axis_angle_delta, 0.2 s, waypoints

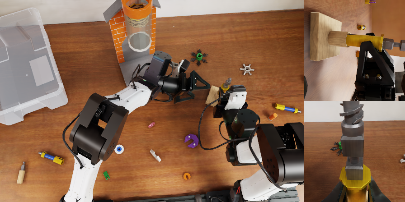R 360 -252 90, 97 1 -24, 1 -100 -1, 22. L 361 -163 94, -13 -93 -33, -6 -33 94, 99. Camera 23 29 893, 37 -3 -93, -8 -100 0

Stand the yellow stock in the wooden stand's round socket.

right position: -0.1 -0.1 -0.6; rotation: 0.41 0.84 0.35 0.5; gripper: 1.1
left position: 0.0 0.0 0.0; rotation: 0.25 0.95 0.16 0.1
